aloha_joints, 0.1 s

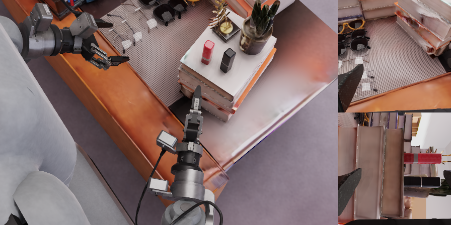R joints -71 54 -12 82 -74 10 38, 373 -19 165, 68 73 0, 0 0 100, 100. L joints 113 -73 -27 -121 -12 12 -1, 300 197 168, 79 -15 -59, -16 -99 4, 100. Camera 99 -306 1055, 20 30 -93, 83 -56 0
[1.969, -1.273, -0.474, -2.118, -0.208, 0.214, -0.010, 1.00, -1.238, 0.944, -0.216, 1.432, -1.295, 0.166, 0.662, 1.00]

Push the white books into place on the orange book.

done
